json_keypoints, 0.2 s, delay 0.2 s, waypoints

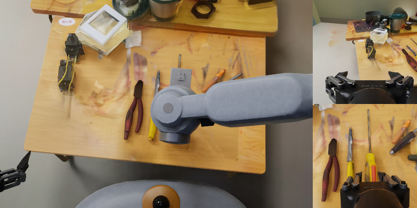R 401 -42 21, 25 -3 -97, -11 -99 0, 42. L 304 329 153, 79 -21 -57, -27 -96 -3, 102. Camera 98 10 979, 34 -1 -94, -2 -100 0
{"right": {"points": [370.5, -38.9, 137.2, 404.4, -11.3, 21.3, 397.4, -72.4, 21.1]}, "left": {"points": [209.0, 353.7, 221.8, 287.7, 270.3, 151.4, 320.8, 387.5, 155.0]}}

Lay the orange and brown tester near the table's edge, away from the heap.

{"right": {"points": [372.8, -51.1, 182.6, 406.3, -24.6, 66.4, 398.8, -85.0, 66.4]}}
